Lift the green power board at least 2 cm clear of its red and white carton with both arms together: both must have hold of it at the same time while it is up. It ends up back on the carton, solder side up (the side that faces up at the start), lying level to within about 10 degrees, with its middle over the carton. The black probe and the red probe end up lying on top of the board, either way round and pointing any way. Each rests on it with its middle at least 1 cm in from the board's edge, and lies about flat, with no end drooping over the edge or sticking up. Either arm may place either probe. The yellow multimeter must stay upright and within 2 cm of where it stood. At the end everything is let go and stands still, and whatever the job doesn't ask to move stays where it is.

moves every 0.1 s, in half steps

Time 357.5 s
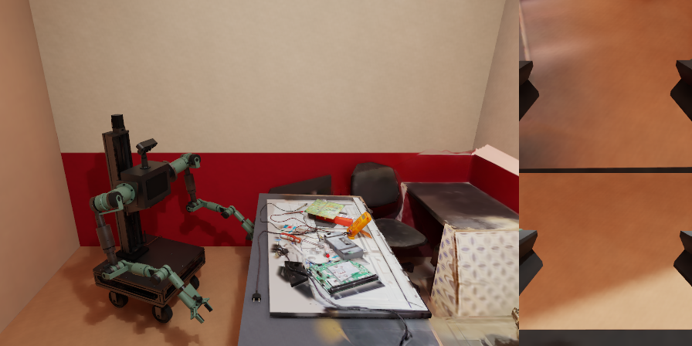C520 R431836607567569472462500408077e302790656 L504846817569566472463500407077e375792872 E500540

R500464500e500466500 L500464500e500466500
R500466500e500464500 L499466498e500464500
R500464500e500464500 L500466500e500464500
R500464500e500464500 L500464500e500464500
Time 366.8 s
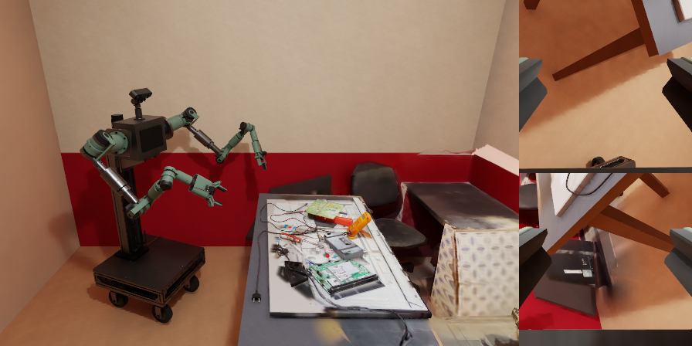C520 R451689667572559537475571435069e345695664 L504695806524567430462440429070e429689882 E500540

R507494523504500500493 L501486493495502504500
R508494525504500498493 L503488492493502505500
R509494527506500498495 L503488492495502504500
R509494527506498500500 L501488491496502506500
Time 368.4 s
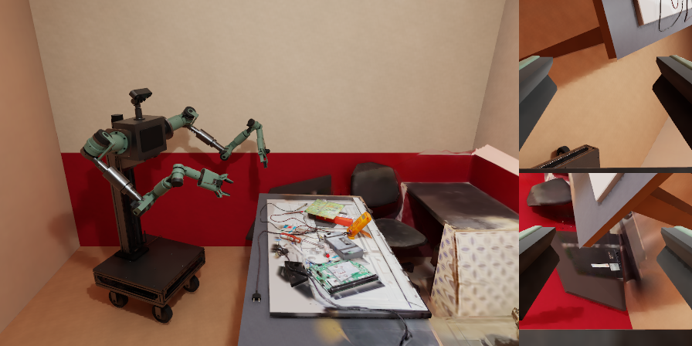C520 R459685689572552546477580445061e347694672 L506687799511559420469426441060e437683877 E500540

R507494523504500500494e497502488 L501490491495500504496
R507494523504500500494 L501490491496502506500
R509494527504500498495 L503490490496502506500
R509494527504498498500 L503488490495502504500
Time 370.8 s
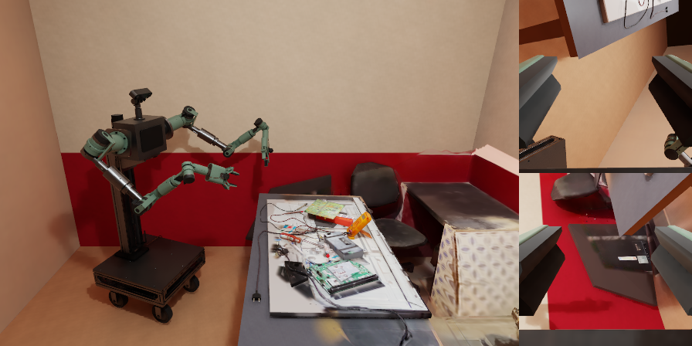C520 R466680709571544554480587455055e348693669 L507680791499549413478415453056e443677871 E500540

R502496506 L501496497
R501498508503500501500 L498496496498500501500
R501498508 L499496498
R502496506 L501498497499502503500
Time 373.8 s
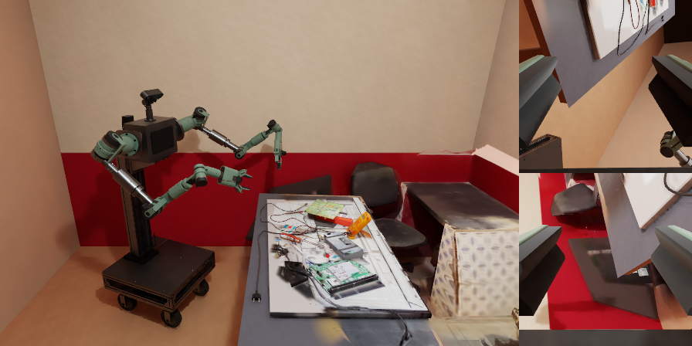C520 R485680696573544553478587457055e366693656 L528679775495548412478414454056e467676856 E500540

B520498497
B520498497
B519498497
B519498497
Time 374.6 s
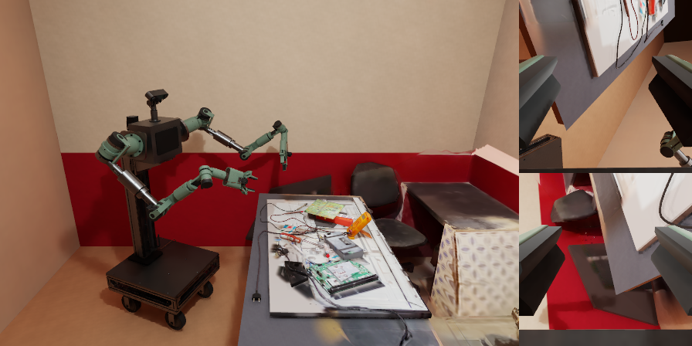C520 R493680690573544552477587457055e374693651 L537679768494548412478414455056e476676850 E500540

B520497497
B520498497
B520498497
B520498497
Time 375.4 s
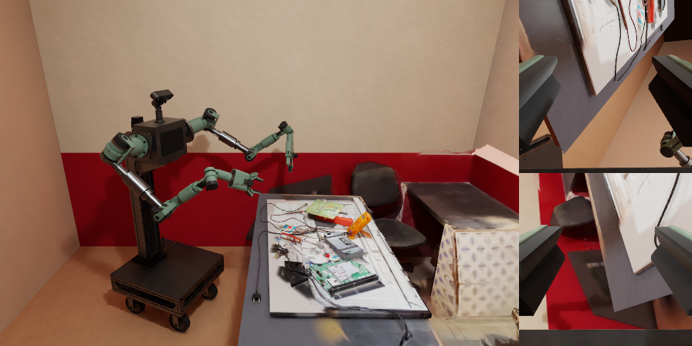C520 R501680684574544551477587457055e381693646 L546679761493548412477414455056e486676844 E500540

B519497497
B519497497
B520498497
B520498497
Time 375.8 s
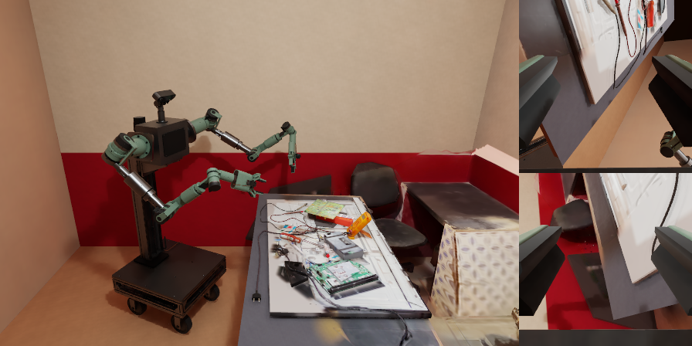C520 R505680680574544551477587457055e385693643 L550679757492548412477414455056e491676841 E500540

B520498497
B520498497
B520498497
B520498497
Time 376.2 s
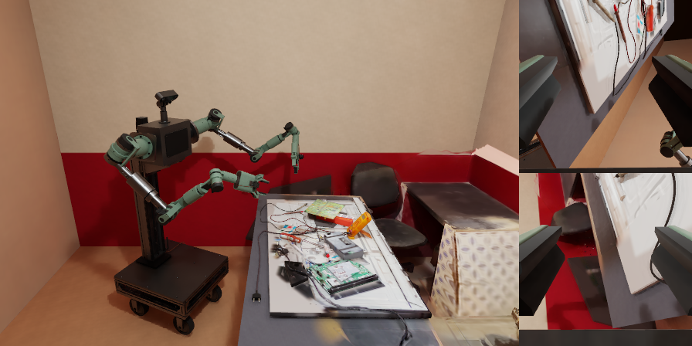C520 R509680677574544550477587457055e389693641 L554679754492548412477414455056e495676837 E500540

B520498497
B520497497
B520497497
B520497497
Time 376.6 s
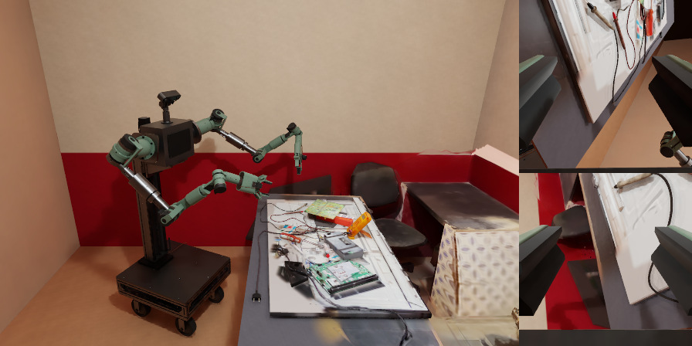C520 R513680674575544550476587458055e392693638 L559679750491548412476414455056e500676834 E500540

B520498497
B520498497
B519498497
B519498497
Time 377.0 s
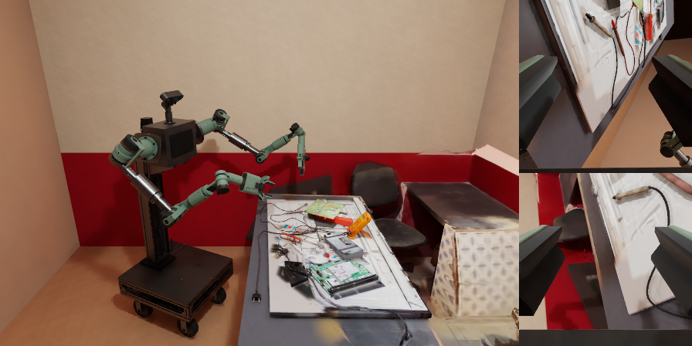C520 R516680670575544549476587458055e396693635 L563679746491548413476414455056e505676831 E500540

B519498497
B520498497
B520498497
B520497497
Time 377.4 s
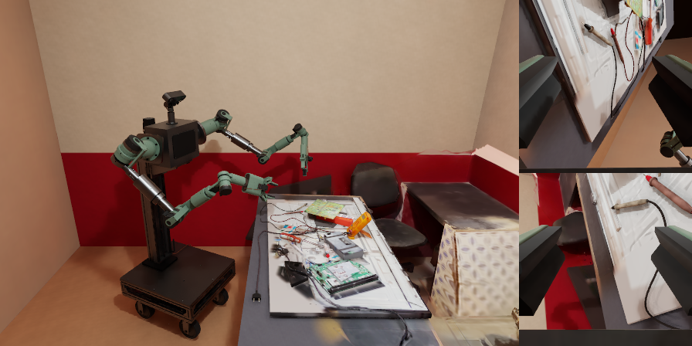C520 R520680667575544549476587458055e399693633 L567679743490548413476414456056e510676827 E500540

B520497497
B520497497
B520498497
B520498497
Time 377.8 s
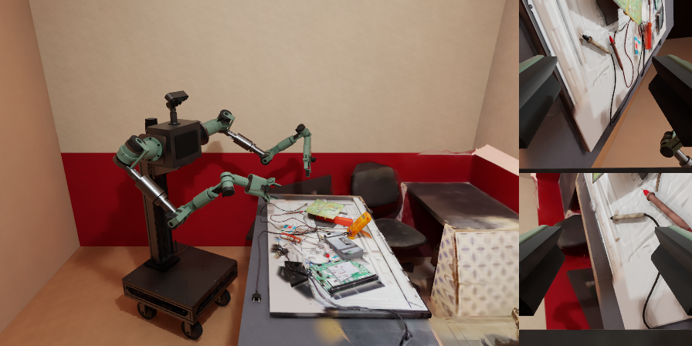C520 R524680663575544548476587458055e403693630 L571679739490548413476414456056e514676824 E500540

B520498497
B520498497
B520498497
B520498497
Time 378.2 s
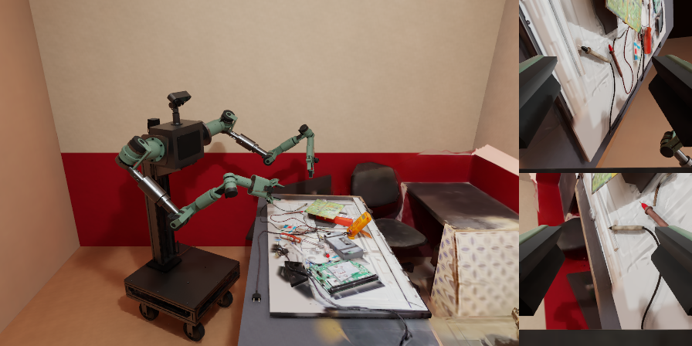C520 R528680660576544548475587458055e407693627 L576679735489548413475414456056e519676821 E500540

B520498497
B520497497
B520497497
B520497497
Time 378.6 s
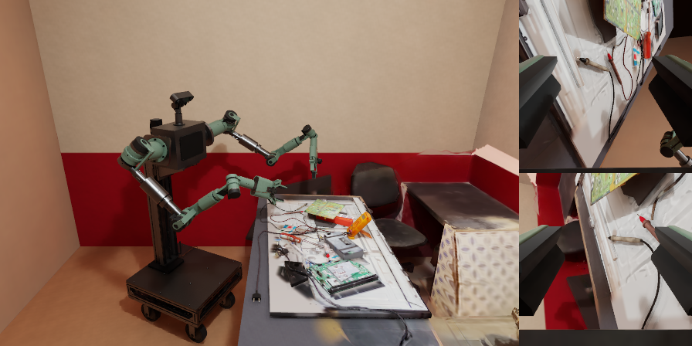C520 R532680656576544548475587458055e410693624 L580679732489548413475414456056e524676817 E500540

B519498497
B519498497
B519498497
B520498497
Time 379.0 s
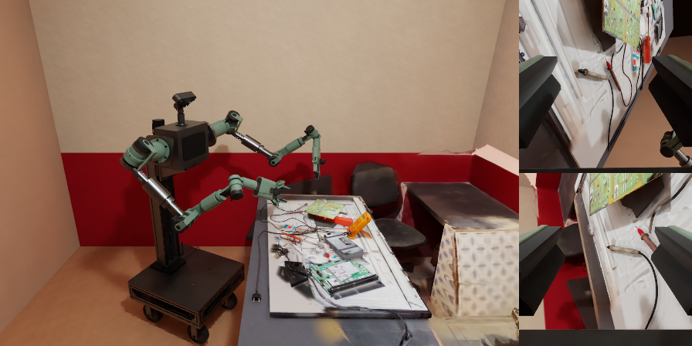C520 R535680653576544547475587458055e414693621 L584679728488548413475414456056e528676814 E500540

B520498497
B520498497
B520498497
B520498497
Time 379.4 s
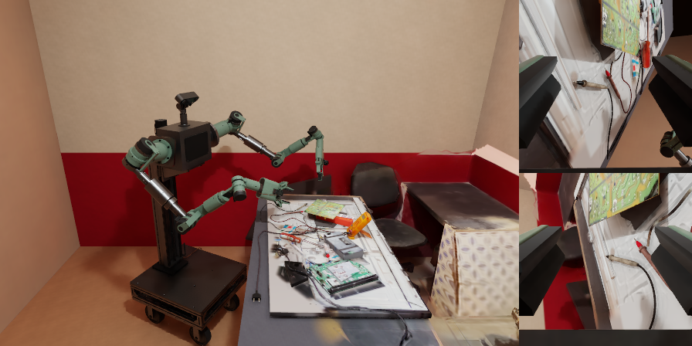C520 R539680650576544547475587458055e417693619 L588679724488548413475414456056e533676810 E500540

B520498497
B520497497
B520497497
B520497497
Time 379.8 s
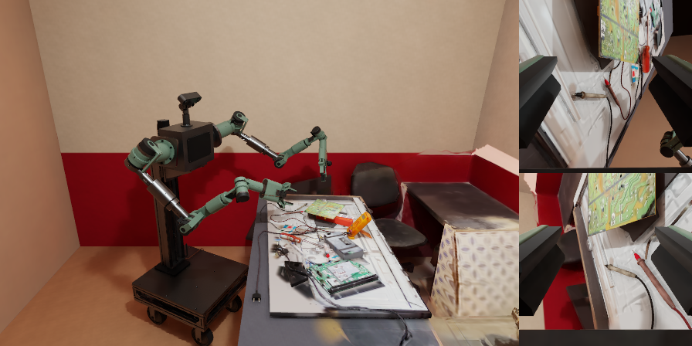C520 R543680646577544546474587459055e421693616 L592679720488548413474414456056e537676807 E500540

B520498497
B520498497
B520498497
B520498497
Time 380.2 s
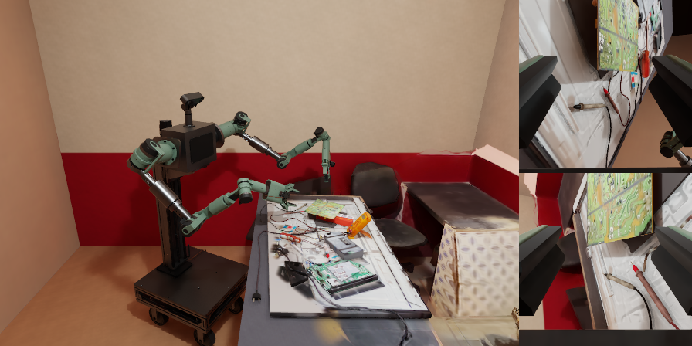C520 R546680642577544546474587459055e424693613 L596679716487548413474414457056e542676803 E500540

B520498497
B520498497
B520498497
B519498497
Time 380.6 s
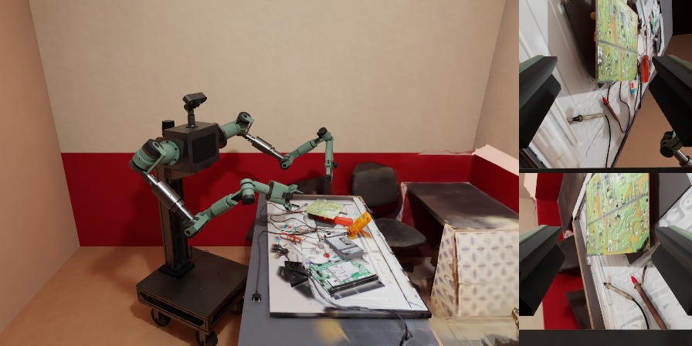C520 R550680639577544545474587459055e428693610 L600679713487548413474414457056e547676800 E500540

B519498497
B519498497
B520497497
B520497497
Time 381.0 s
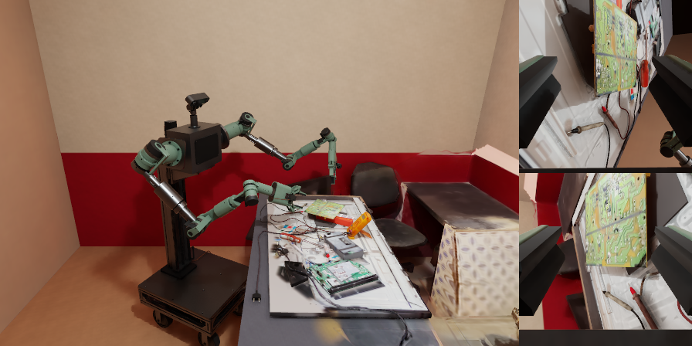C520 R554680635577544545474587459055e431693607 L604679709486548413474414457056e551676796 E500540

B515498498
B510498499
B506499499
hold
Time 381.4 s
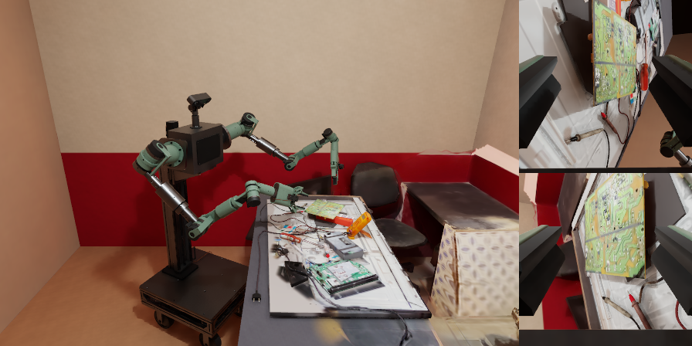C520 R556680633578544545474587459055e433693606 L606679707486548413474414457056e553676794 E500540

hold
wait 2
R505506501 L495506491
R511514503 L493514483
R511516503 L491516480
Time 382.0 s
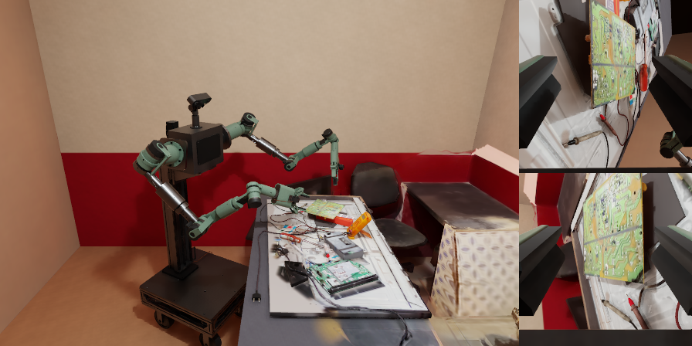C520 R557681633578544545473588460055e433693606 L606679705486547413473414457056e553677793 E500540

R509516504 L493516479
R508510502 L494512485500498500500
R508512502 L494512485
R511514503e496502489 L492516482
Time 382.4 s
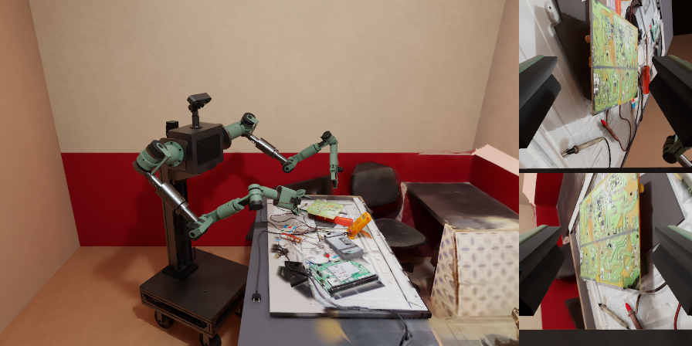C520 R559684634578544545474588459055e433693606 L605683701487547413473414457056e551679791 E500540

R511516503e497500486 L490516478
R510516501 L491516480
R511516503502498499500 L493516479
R511516503 L493516479
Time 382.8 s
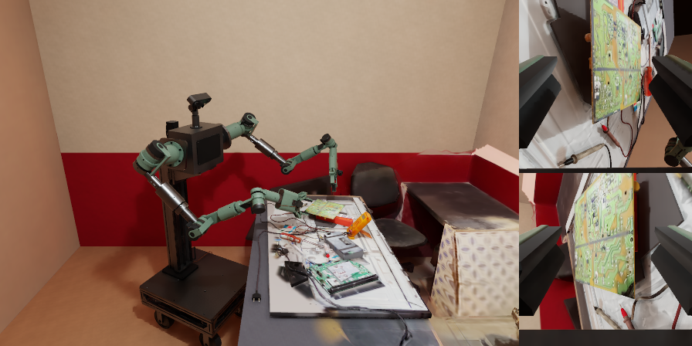C520 R562688635577544546474588460055e433693605 L603686696487547413473414457056e549681789 E500540

R511514503 L492516482
R508510502 L494512485497498499500
R506508503 L495510487
R508510502 L493512488
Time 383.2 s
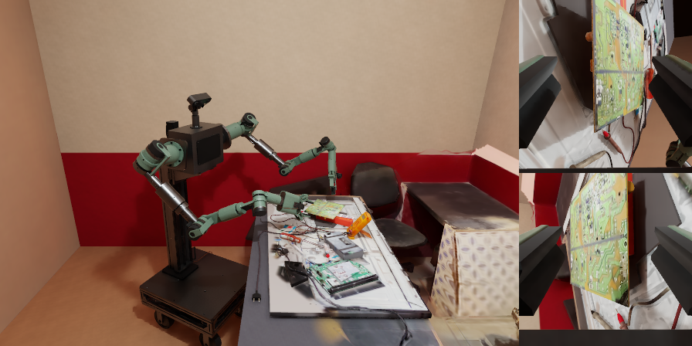C520 R563691635577544546474588460055e433694605 L602689693488546412473413458056e547684787 E500540

R506510503 L495510487
R505508501e498498488 L495508487
R505508501e499498487 L496508489
R506508499 L495508491
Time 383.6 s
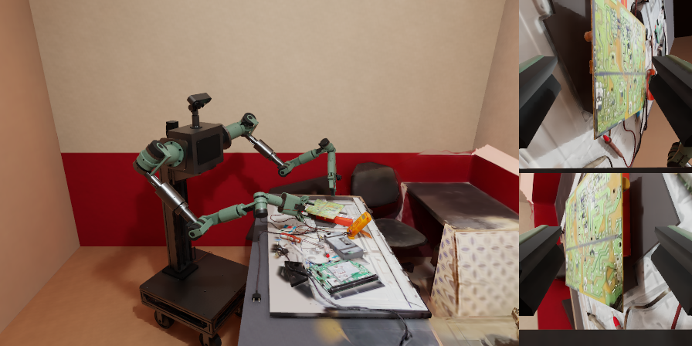C520 R565693636577544546474588460055e432694605 L601691690488546412473413458056e546685786 E500540

R504506500 L495506491
R503504501 L497506490
R504504502 L498506492
R505504501 L497504495
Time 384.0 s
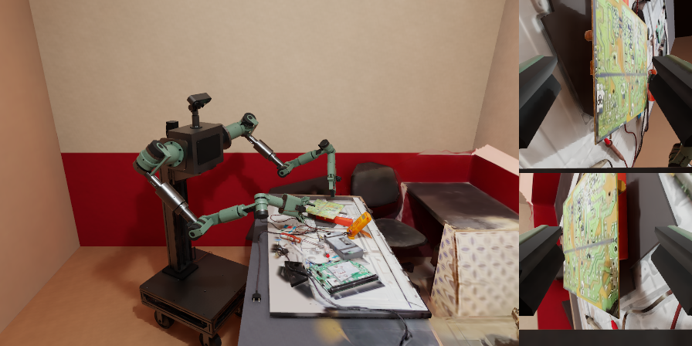C520 R566695636577544546474588460055e433694605 L600692689488546412473413458056e545685785 E500540

R503504501 L497504495
R503504501 L497504495
R503504501 L497504495
R503502501e500498488 L499504494
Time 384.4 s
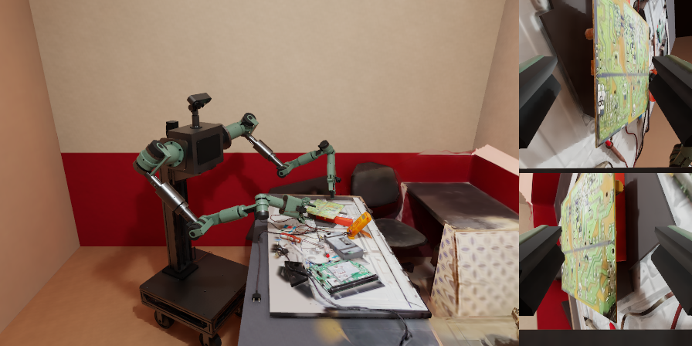C520 R566696636577544546474588460055e433694605 L600693688488546412473413458056e544686785 E500540

R503502501e500498488 L499504494
R504504500 L497504495
R503504501 L496504493
R503502501 L496504493
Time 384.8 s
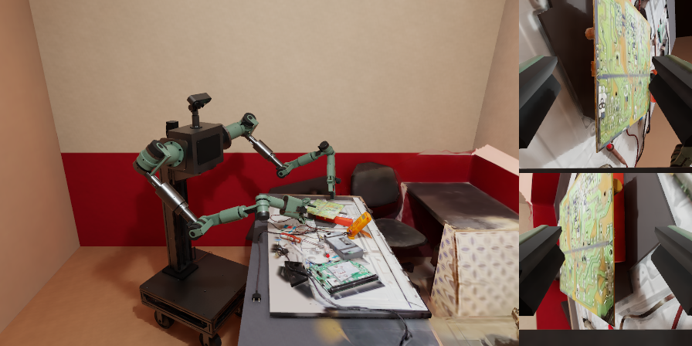C520 R567697636577544546474588460055e433693604 L599694686488546412473413458056e544686784 E500540

R503504501 L497504495
R503504501 L498504497
hold
hold
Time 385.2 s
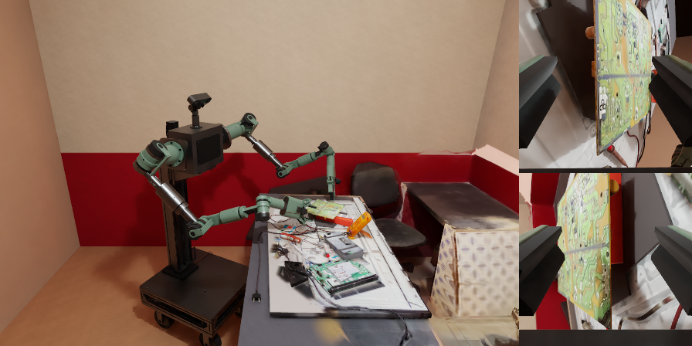C520 R567697636577544546474588460055e433693604 L599695686488546412473413458056e543687784 E500540

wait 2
R506502503 L500504491
R511504507 L498508485
R512506509 L497508486
R507504505 L498504492
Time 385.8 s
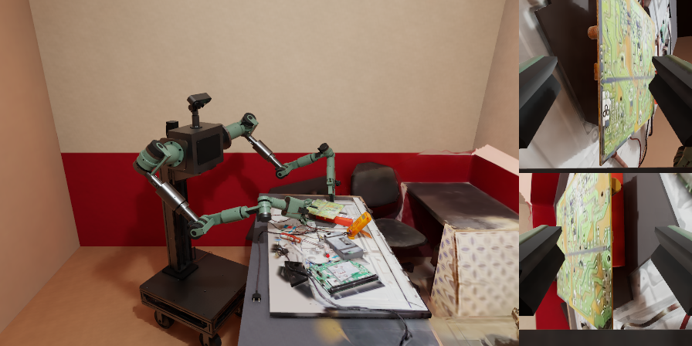C520 R569698638577544546474588460055e434693605 L598697684488546412473413458056e543687783 E500540

R506502503 L498504492
R509504504 L499506489
R508504507 L499506489
R507504505 L498504492
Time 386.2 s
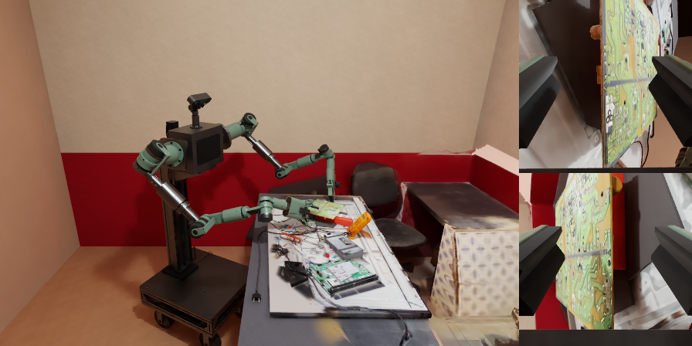C520 R571699639577544546474588460055e435692605 L598699682488546412473413458056e542687782 E500540

R507504505500498500500e506494490 L498504492
R507502505e505494488 L498504492500498500500
R505502501 L499502494
R505502501 L499502494
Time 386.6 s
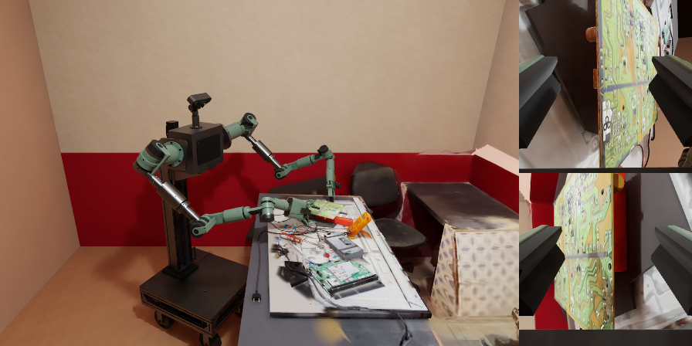C520 R572700640577544547474588460055e435691604 L598699680488546412473413458056e542688781 E500540

R506502503 L499504494
R505500504 L499504494
R504502502 L499502494
R505502501 L499502494
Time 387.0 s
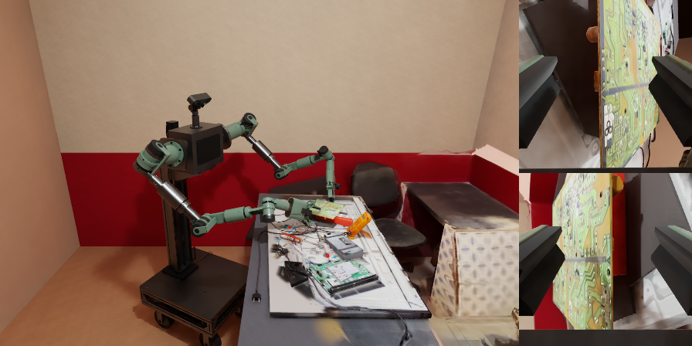C520 R573701640577544547474588460055e436691605 L598700679488546412473413458056e541688780 E500540

R506502503 L499502494
R505502504 L499502494
R505502504 L499502494
R505502504 L499504494
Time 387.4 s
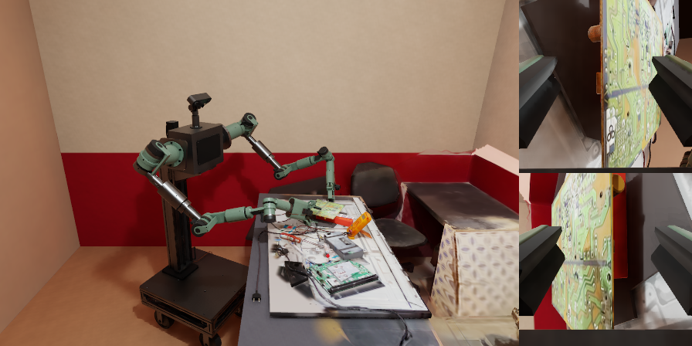C520 R574702641577544547474588460055e437690605 L597701678488546412474413458056e541688779 E500540

L500502496
R500500500500500500495e500498488 L501500497500500500495
R502498499500500500495e500498488 L500498500500500500495
R502498499500500500492 L500498500500500500492
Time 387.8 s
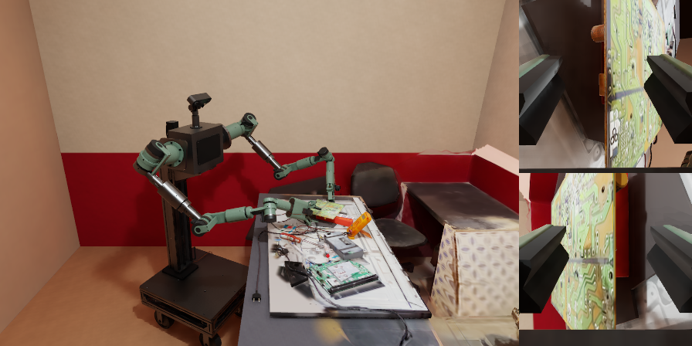C520 R575702642577544547475588460050e437690604 L597702677488547412474413457050e541688779 E500540

R500500500500500500492 L500500500500500500492
R500500500500500500492 L500500500500500500492
R500498500500500500492 L500498500500500500492
R500498500500500500492 L500498500500500500492
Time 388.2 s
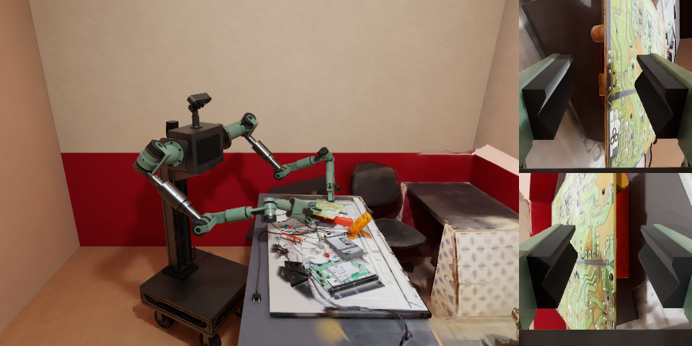C520 R575702642577544547475588459038e437690604 L597702677488547412474413457037e541688779 E500540

R500500500500500500492 L500500500500500500492
R500500500500500500492 L500500500500500500492
R500498500500500500492 L500498500500500500492
R500498500500500500492 L500498500500500500492
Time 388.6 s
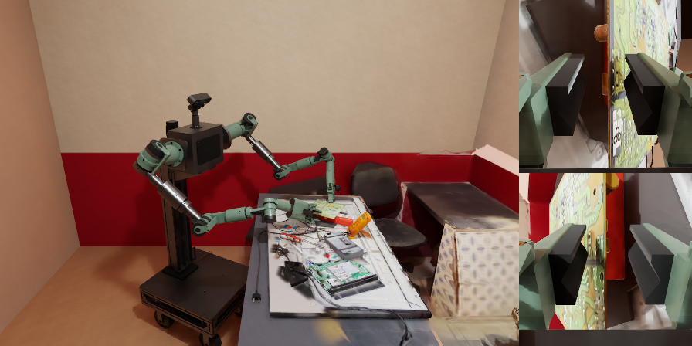C520 R575702641577544546474588459026e437690604 L598702678489547413474414457025e541688779 E500540

R500498500500500500492 L500498500500500500492
R501498502500500500492 L500498500500500500495
R500498500500500500495 L500500500500500500495
R500500500500500500495 L500500500500500500506
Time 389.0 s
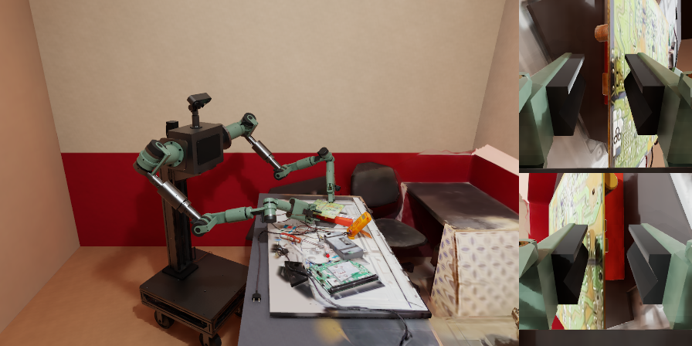C520 R575702641577544546474588459025e437690604 L598702678489547412474414457025e541688779 E500540

R500500500500500500506
hold
hold
hold
R500492500 L500492500
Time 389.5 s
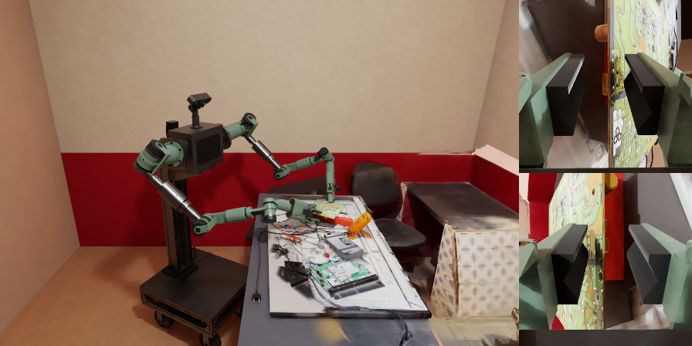C520 R575702641577544546474588459025e437690604 L598702678489547412474414457025e541688779 E500540

R500486500 L500486500
R500478500 L500480500
R500474500 L500474500
R500472500 L500472500
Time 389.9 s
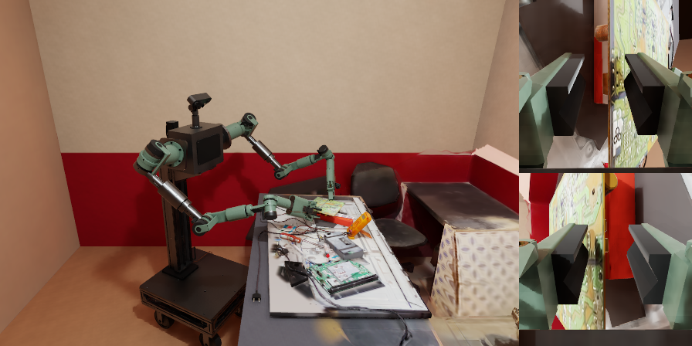C520 R575698641577544546474588459025e438689603 L598698678489547412474414457025e542687779 E500540

R500472500 L500472500
R500474500 L500474500
R500474500 L500474500
R500484500 L500484500
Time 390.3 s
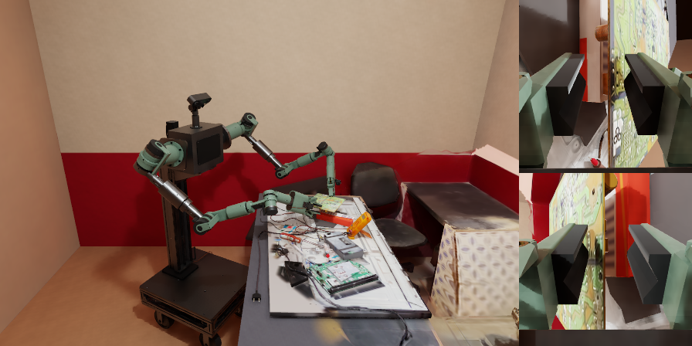C520 R575693641577544546474588459025e440687603 L597693678489547412475414457025e543686779 E500540

R500494500 L500494500
hold
hold
R500508500500500500490 L502508499500500500490
R500516500 L502516499
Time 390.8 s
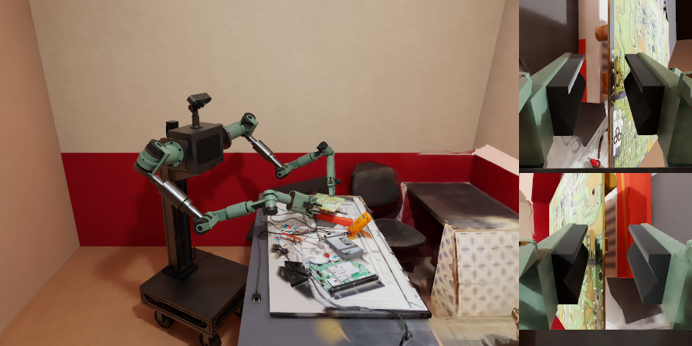C520 R575693641577544546474588459025e440687603 L598693678489547412474414457025e543686779 E500540

R500512500 L500510500
R500510500 L500508500
R502510499 L500512500
R500512500 L497514499
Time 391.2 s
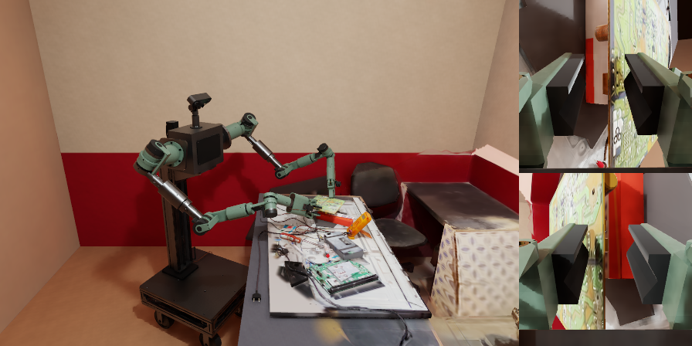C520 R575696641577544546474588459025e439688603 L598696678489547412474414457025e543686779 E500540

R500512500 L498512501
R500510500 L500510500
R500506500 L500506500
R500506500 L500506500
